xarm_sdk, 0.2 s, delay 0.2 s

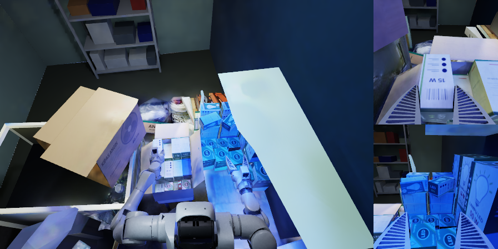R 412 -257 378, 94 4 -34, 4 -100 0, 98. L 592 266 117, 73 9 -67, 13 -99 1, 70. Camera -90 15 1524, 55 2 -84, -1 -100 -3
right.set_servo_cartesian([412.4, -257.1, 377.8, -179.8, -70.3, 2.2])
right.set_gripper_position(692)
left.set_servo_cartesian([591.7, 266.2, 116.9, 179.5, -47.8, 7.9])
left.set_gripper_position(494)

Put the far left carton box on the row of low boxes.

right.set_servo_cartesian([412.5, -256.9, 377.9, -179.9, -70.3, 2.2])
right.set_gripper_position(696)
left.set_servo_cartesian([586.5, 261.0, 144.0, 179.9, -47.6, 7.4])
left.set_gripper_position(452)
